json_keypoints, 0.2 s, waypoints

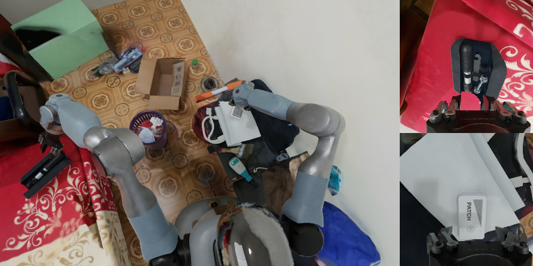R 629 -223 149, 27 -15 -95, 48 88 0, 77. L 434 694 366, -28 63 -72, -73 -63 -26, 40. Camera 116 87 1230, 34 -5 -94, -16 -99 0
{"right": {"points": [596.4, -204.5, 262.7, 605.8, -265.1, 148.8, 652.6, -180.5, 148.7]}, "left": {"points": [467.4, 618.3, 452.3, 412.0, 675.5, 357.7, 455.7, 712.9, 373.5]}}

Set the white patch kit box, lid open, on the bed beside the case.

{"right": {"points": [596.2, -204.6, 262.7, 605.4, -265.6, 148.8, 652.6, -180.1, 148.7]}, "left": {"points": [455.3, 616.0, 464.3, 388.4, 660.7, 362.6, 459.9, 722.4, 390.3]}}
